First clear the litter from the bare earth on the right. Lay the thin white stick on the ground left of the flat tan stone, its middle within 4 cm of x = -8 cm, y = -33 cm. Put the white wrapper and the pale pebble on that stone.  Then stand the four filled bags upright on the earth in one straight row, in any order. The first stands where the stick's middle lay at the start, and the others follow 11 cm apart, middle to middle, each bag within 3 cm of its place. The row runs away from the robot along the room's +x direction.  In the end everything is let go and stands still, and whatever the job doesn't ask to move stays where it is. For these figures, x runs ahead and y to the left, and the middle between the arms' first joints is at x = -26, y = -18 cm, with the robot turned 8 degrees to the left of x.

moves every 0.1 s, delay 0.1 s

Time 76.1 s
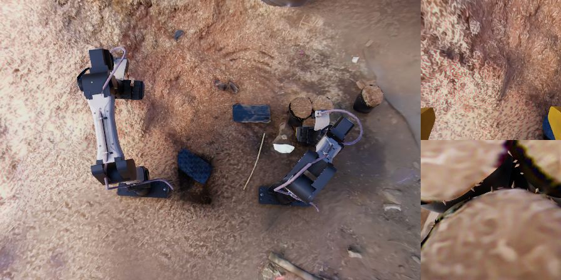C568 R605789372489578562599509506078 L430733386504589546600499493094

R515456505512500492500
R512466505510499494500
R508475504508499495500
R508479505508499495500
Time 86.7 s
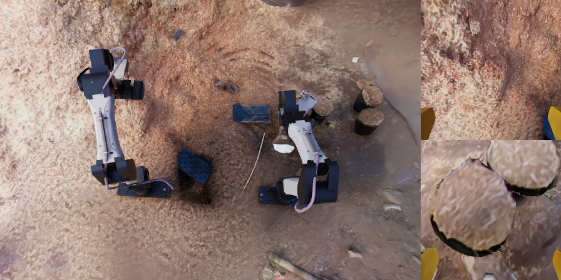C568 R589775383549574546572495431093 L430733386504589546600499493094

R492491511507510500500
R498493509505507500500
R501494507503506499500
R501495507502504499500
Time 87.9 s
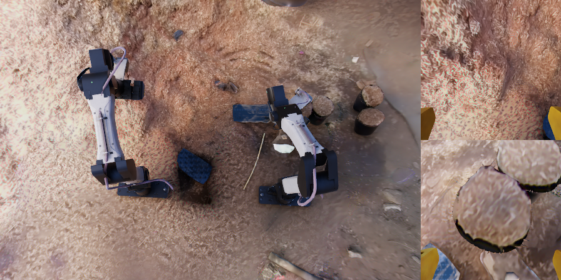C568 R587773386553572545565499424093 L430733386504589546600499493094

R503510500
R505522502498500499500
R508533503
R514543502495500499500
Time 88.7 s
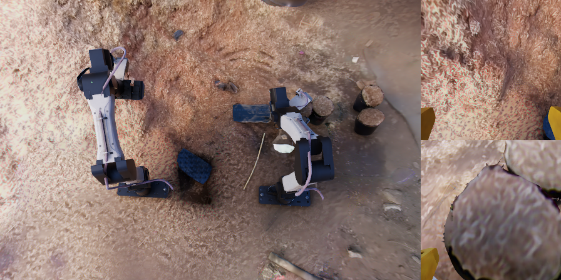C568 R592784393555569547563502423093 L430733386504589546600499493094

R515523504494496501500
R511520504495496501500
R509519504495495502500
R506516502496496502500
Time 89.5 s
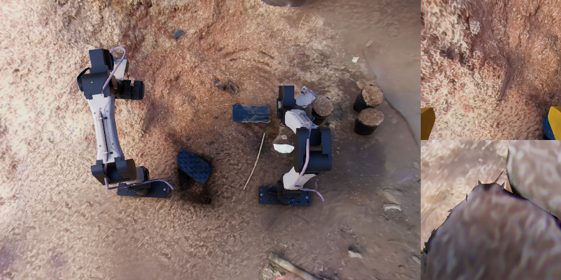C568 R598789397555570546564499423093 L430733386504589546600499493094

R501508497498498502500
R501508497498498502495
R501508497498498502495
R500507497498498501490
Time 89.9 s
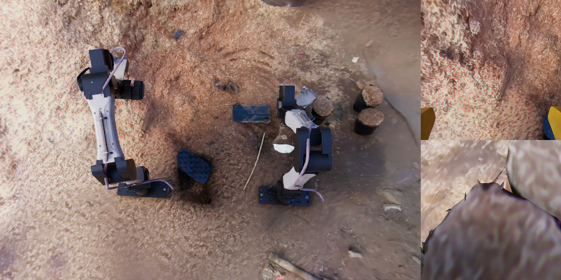C568 R599789398554570546565499424089 L430733386504589546600499492094

R498507497498498501490
R497506498499499501490
R497505498499499502490
R498505498499499502490
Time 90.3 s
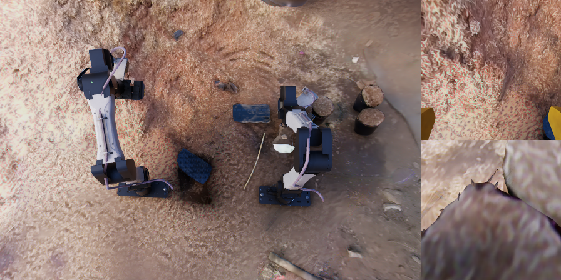C568 R599790397555571545565498424080 L430733386504589546600499492094

R497505498499499501490
R497505498499499501490
R497505498499499502495
R497505498499499502495
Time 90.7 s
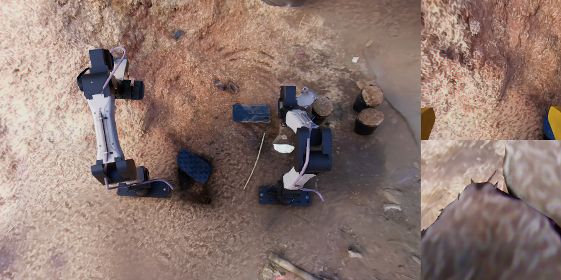C568 R599790397555571545565498424078 L430733386504589546600499492094

R497503497499499502495
R496501496499499502505
R494492494
R492484491
R490472490
R488462492
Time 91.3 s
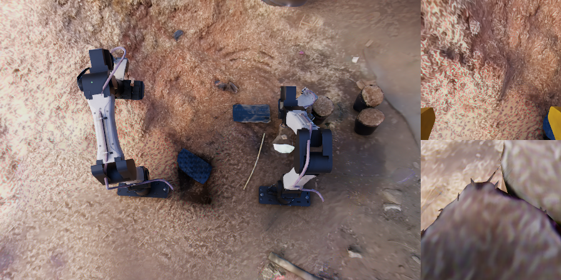C568 R598789395552573544565499424079 L430733386504589546600499492094

R489459495503500499500
R492459499505500498500
R497466505508501498500
R500467510510502498500
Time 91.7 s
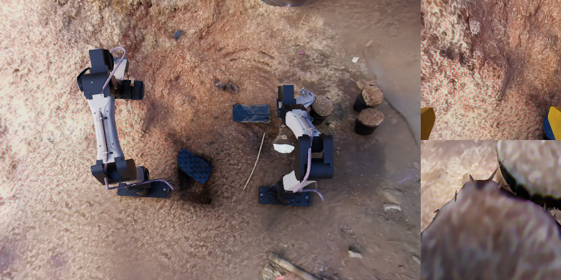C568 R595786391550577539568494427078 L430733386504589546600499492094

R501467511511503498500
R502467511510503497500
R502467511510503497500
R502467511510503497500
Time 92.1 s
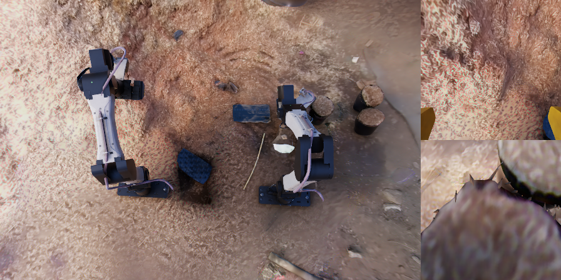C568 R594786391550577540568494427078 L430733386504589546600499492094

R503471510510503497500
R504482505506503497500
R504493501502502497500
R502499500
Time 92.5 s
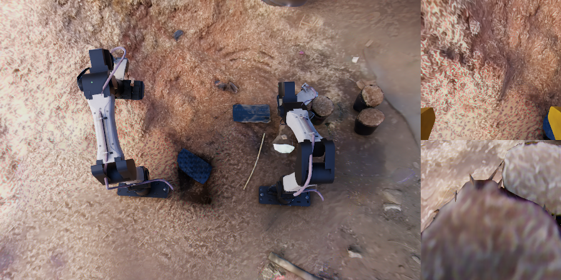C568 R595778394552572545566499425078 L430733386504589546600499492094

hold
hold
hold
hold
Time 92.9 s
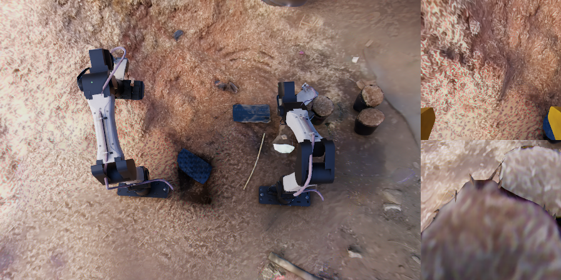C568 R595778394553571545566499424078 L430733386504589546600499492094

R501501493
R503501485
R510502465
R517506446
R533512437496502500500
R547515438495503499500
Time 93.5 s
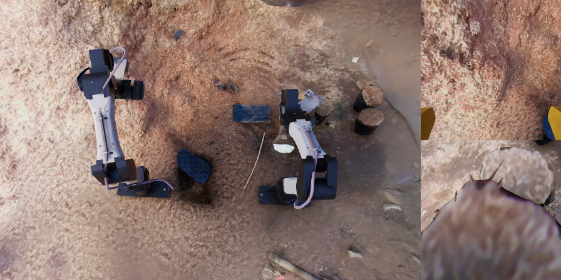C568 R598775384554569548564503424078 L430733386504589546600499492094

R559520450494501499500
R564524462492496499500
R566525474492491500500
R563528479492487502500
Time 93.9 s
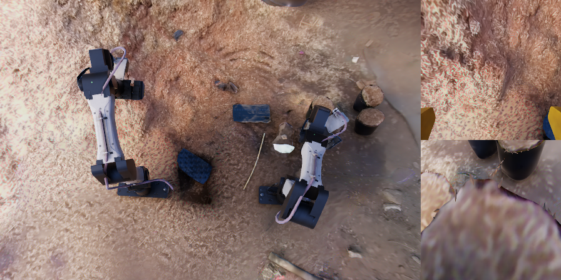C568 R626774365564565540551502414078 L430733386504589546600499492094

R560529485493483503500
R558530490494481504500
R553526497497480503500
R553515505501481501500
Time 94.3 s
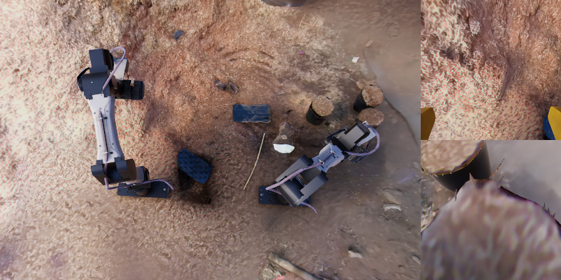C568 R650783354562570535552497415078 L430733386504589546600499492094

R541513512504482499500
R529518515504484499500
R512522515504486501500
R503522514503488502500
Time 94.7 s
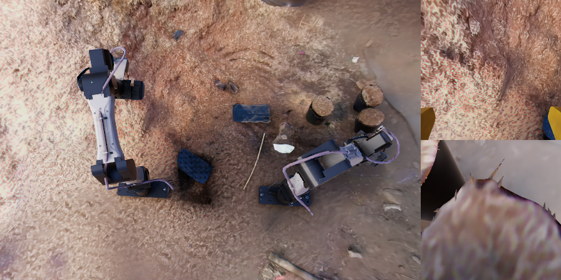C568 R664788355560569541560496420078 L430733386504589546600499492094

R500514511504491501500
R498510509504492501500
R495511506503493503500
R494511505503494503500
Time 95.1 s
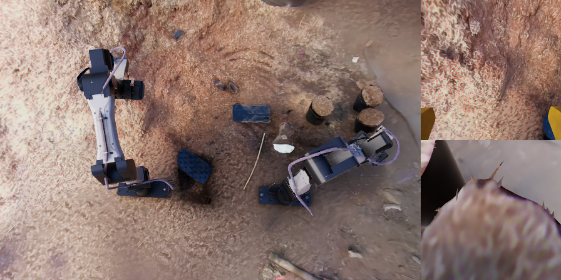C568 R665789357560567544562495421078 L430733386504589546600499492094

R494511505503494503500
R494511504503494504500
R493511504502494504500
R493511504502495504500
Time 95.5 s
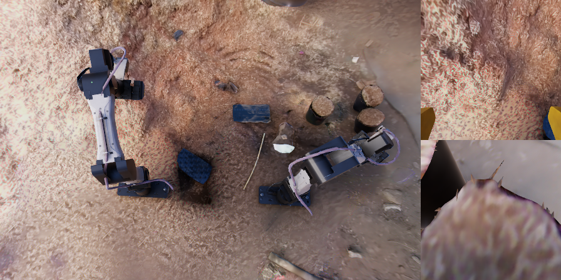C568 R666789357560566545563496422078 L430733386504589546600499492094

R493511504501495504500
R492510503501496504500
R492510502500497504500
R492510501500499504500
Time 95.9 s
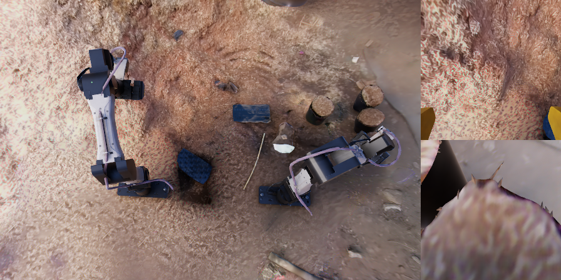C568 R666789358559565548565497424078 L430733386504589546600499492094

R493509500500499504500
R493509500500500504500
R493509500500500504500
R493509500500500504500
R493509500500500504500
R493509500500500504500
R493509500500500504500
R493509500500500504500
R493509500500500504500
R493508500500500504500
R496506500500500504517
R498503500500500504517
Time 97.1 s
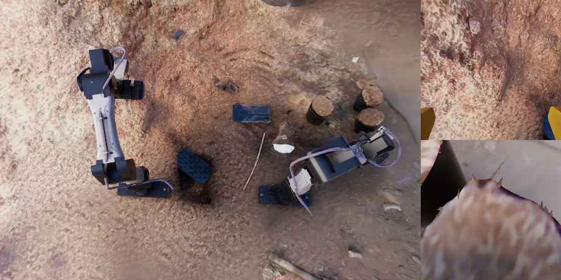C568 R666790358558565549566498425085 L430733386504589546600499492094

R500500499500500503509
R506489498500502497500
R507487499500502497500
R507487499500502497500
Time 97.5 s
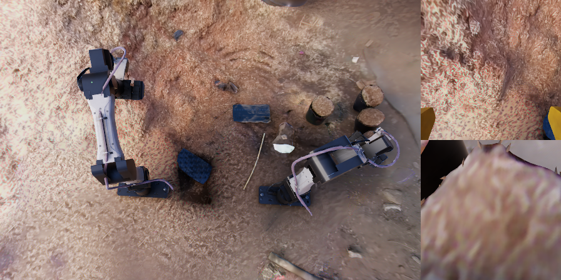C568 R664793358554569549567501426094 L430733386504589546600499492094

R507487499500502496500
R507487499501502496500
R507487499501502496500
R507488499500502496500
R507488499500502496500
R507488499501502496500
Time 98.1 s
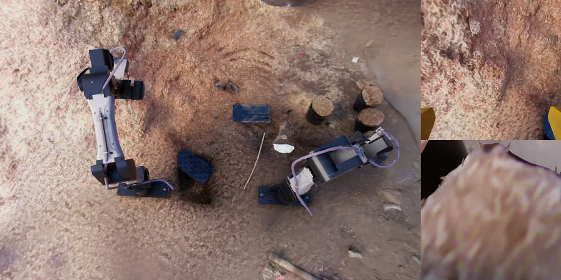C568 R664793358554569549567501426094 L430733386504589546600499492094

R506490499501502497500
R503496499
R502499499
hold
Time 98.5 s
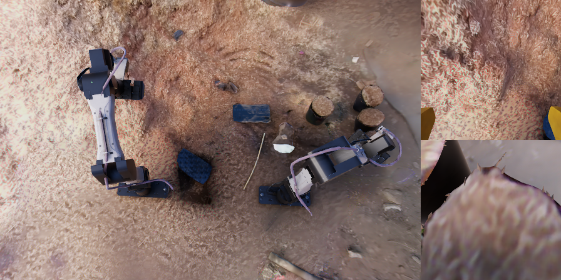C568 R665790359556567549566500425094 L430733386504589546600499492094

hold
hold
hold
R499500499
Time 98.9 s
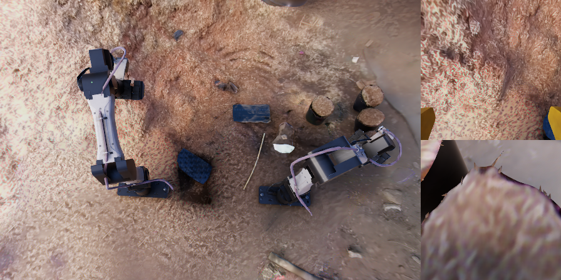C568 R665790358556567549566500425094 L430733386504589546600499492094

R498500498
R495500494
R492500491
R484501484
R475504478498499503500
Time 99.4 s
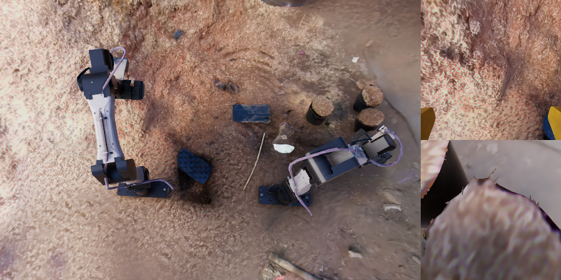C568 R666786357559564549565499424094 L430733386504589546600499492094

R467500474497498505500
R465493475498497504500
R467480481499496502500
R467473487499495502500
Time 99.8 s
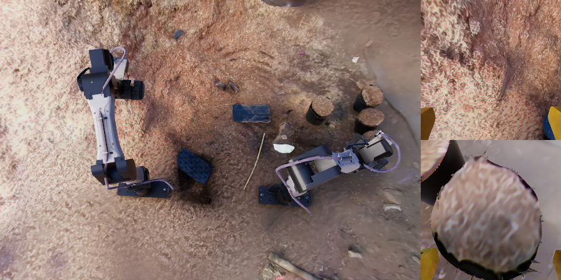C568 R656780349559566547563499422094 L430733386504589546600499492094

R463476505499491503500
R463476521500489501500
R455483542500484500500
R446494552499483501500
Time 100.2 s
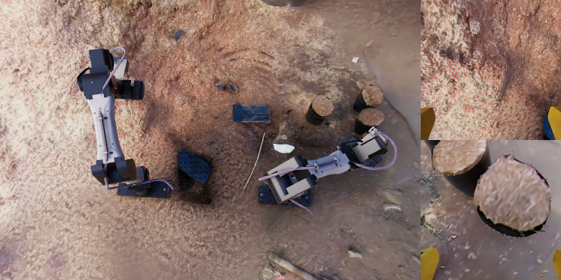C568 R643771354552567553572499430094 L430733386504589546600499492094

R442504555497483503500
R442508554496485504500
R447509548496488504500
R453509544495490504500
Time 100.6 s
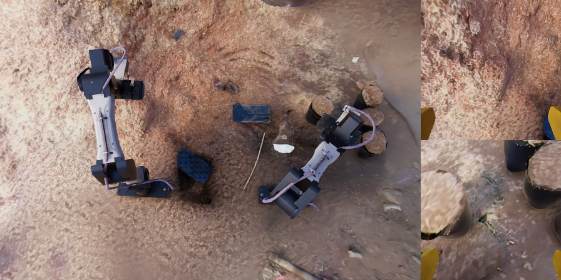C568 R625771373538568563586499448094 L430733386504589546600499492094

R468509531496494503500
R479508523496497502500
R492507511497500502500
R497506506
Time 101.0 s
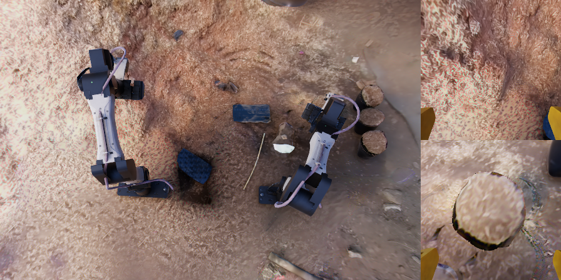C568 R613772384530571564590501457094 L430733386504589546600499492094

R500505503
R499506502
R499506503
R499506502
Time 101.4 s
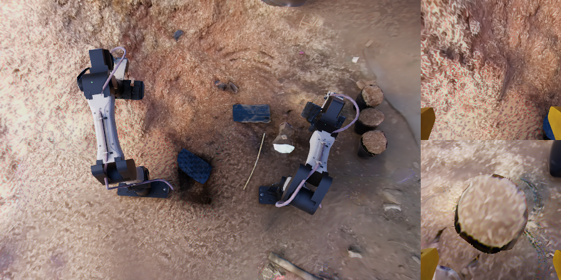C568 R614772384530571563590501456094 L430733386504589546600499492094

R499505502
R499502501
hold
hold
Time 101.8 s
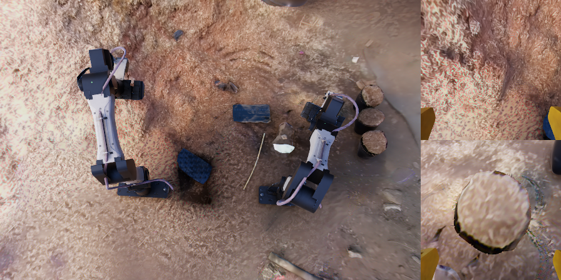C568 R613773384530572563590501456094 L430733386504589546600499492094

hold
R500506501
R500512501499500500500
R500524503
R500537503496500501500
R501548504494500502500
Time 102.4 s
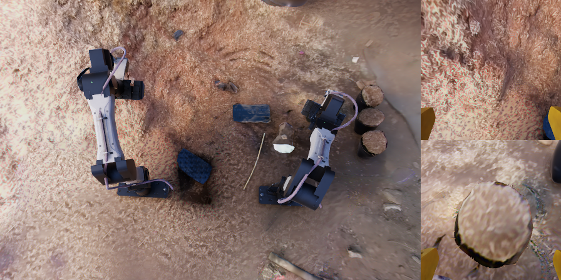C568 R615775389531569565590500457094 L430733386504589546600499492094

R502551506494500502500
R503541508496500502500
R503533509496500502500
R504526508496500502500
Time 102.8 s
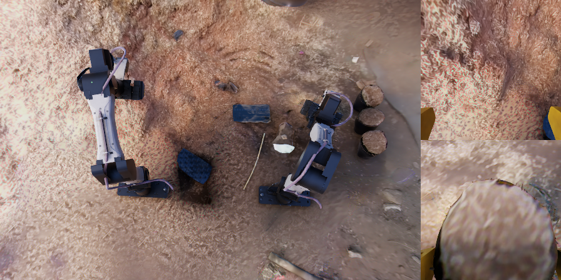C568 R617786394531570564590500456094 L430733386504589546600499492094

R505519510
R506509513
R506503514
R504503509
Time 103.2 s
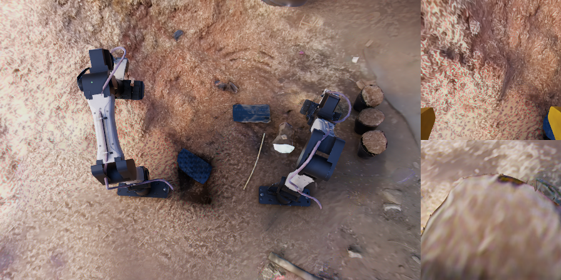C568 R619791398530573562590500456094 L430733386504589546600499492094

R503504505501500500500
R502503502
R501502501
R500502499
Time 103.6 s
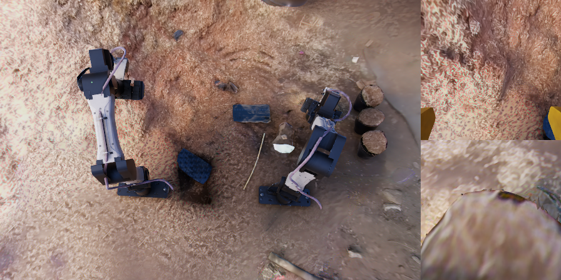C568 R620791399530572563590500456094 L430733386504589546600499492094

R500502499
R500502499500500500495
R500502499500500500495
R500502499499500500490
R500503499499500500490
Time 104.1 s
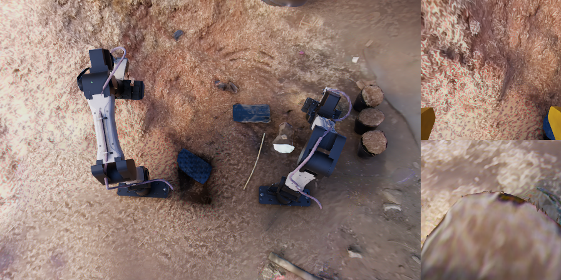C568 R620791400530571563590500456085 L430733386504589546600499492094

R500503499499500500490
R500503499499500500490
R500502499499500500490
R500502498499500500490
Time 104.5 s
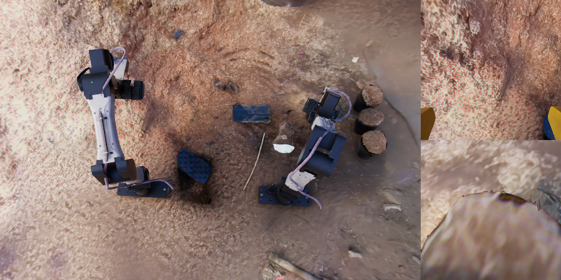C568 R620791400530572563590500456079 L430733386504589546600499492094

R500502499499500500490
R500502499499500500490
R500502499499500500505
R500502499
